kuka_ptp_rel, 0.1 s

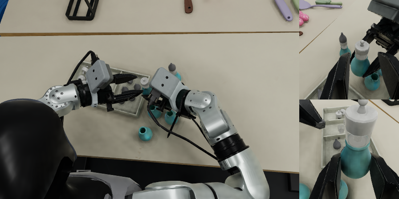R joints -23 -47 12 -18 35 27 43, 284 -71 87, 41 84 -36, 90 -44 -1, 29. L joints -46 25 -18 -34 -31 66 -26, 275 -49 145, 35 -86 -37, -93 -38 0, 33. Camera -8 -203 742, 37 18 -91, 4 -98 -18

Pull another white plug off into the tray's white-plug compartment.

R: GRIP(0.0)
L: PTP_REL {A1 -0.59, A2 -0.57, A3 -0.80, A4 1.37, A5 0.55, A6 -0.58, A7 0.37}
L: GRIP(33.0)
